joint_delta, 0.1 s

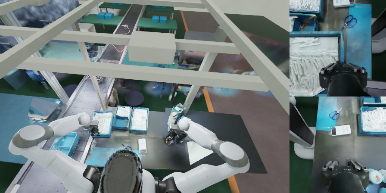R joints -110 -38 53 107 51 -13 -51, 400 -249 213, 0 31 -95, 100 5 1, 26. L joints -89 -37 157 -108 -52 10 46, 370 361 189, 4 -20 -98, -99 -12 -1, 4. Camera -64 -66 1298, 65 5 -76, 10 -99 3

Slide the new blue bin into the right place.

R496469517499468543485501 L512502458473566454523496
